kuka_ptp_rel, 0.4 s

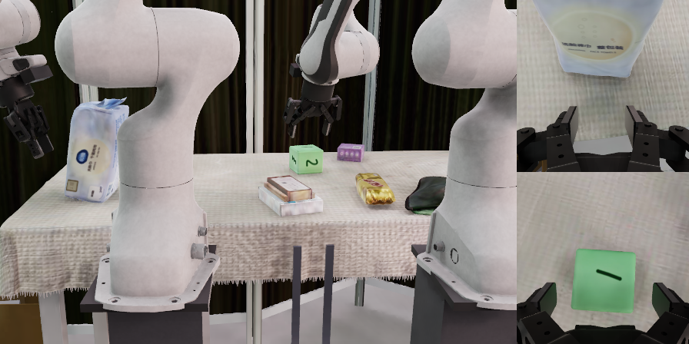R joints 13 19 6 -134 -16 174 -31, 565 -42 102, 35 11 -93, 32 -95 1, 85. L joints 19 19 27 -123 -26 120 112, 377 560 107, -3 -38 -93, -100 6 0, 43. Camera -817 114 375, 97 -2 -26, -2 -100 0

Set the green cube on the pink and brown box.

R: PTP_REL {A1 -0.64, A2 0.19, A3 0.46, A4 0.31, A5 0.08, A6 0.00, A7 -0.38}
R: GRIP(84.5)
L: GRIP(42.6)
